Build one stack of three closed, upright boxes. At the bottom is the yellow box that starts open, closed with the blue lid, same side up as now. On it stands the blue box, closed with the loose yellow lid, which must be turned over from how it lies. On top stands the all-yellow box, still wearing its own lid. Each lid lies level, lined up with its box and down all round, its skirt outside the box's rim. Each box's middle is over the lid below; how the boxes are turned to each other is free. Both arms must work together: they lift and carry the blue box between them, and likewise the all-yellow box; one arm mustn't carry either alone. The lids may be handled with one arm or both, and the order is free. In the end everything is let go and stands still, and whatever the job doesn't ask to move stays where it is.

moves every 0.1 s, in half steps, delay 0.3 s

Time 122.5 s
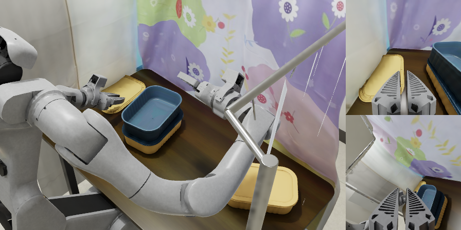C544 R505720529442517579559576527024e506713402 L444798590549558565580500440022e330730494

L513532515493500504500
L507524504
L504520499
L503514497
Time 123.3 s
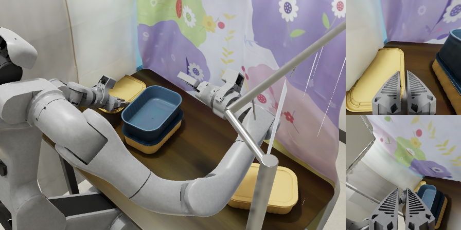C544 R505720529442517579559576527024e506713402 L448809595545566560580500440022e339733501

L496510493497500503478
L497510494499500501494
L496508496
L497508494
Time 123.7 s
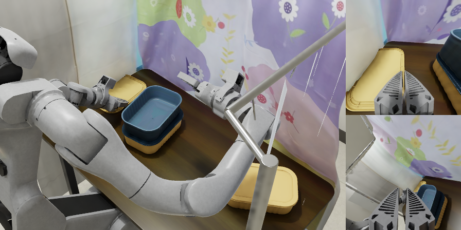C544 R505720529442517579559576527024e506713402 L448810595545566560580500440003e339733501

L496506496
L496506496
L496506496
L496506496
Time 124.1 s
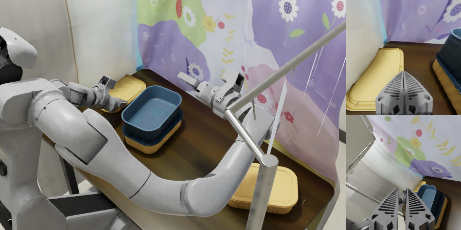C544 R505720529442517579559576527024e506713402 L448810595545566560580500440000e339733501

L496506496
L496506496
L496506496
L497506497
L497506497
L501502490499502501500
R499500501 L507498484499504501500
R496500504 L520484472499510501500
R496502504 L529470462499516501500
R496502507e508490494 L534436463504518496500
R494502509e510488493 L530412467507516493500
R501500507 L518390473513512487500
R499500507 L508376486518508482500
